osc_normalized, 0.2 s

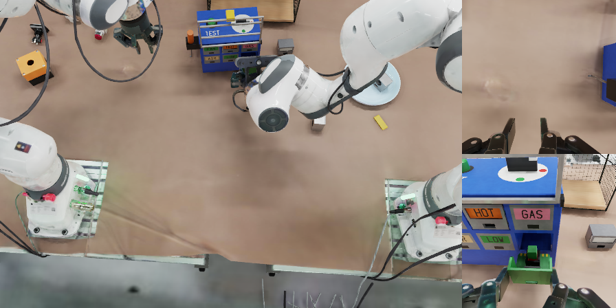R 374 -4 74, 77 13 -63, 16 -99 -2, 50. L 390 310 143, 0 0 -100, 15 -99 0, 29. Camera -250 19 1061, 34 2 -94, 6 -100 0

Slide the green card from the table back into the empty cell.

[0.003, 0.002, 0.001, 0.000, 0.000, 0.000, 0.74, 0.003, 0.001, -0.003, 0.000, 0.000, 0.000, 0.29]
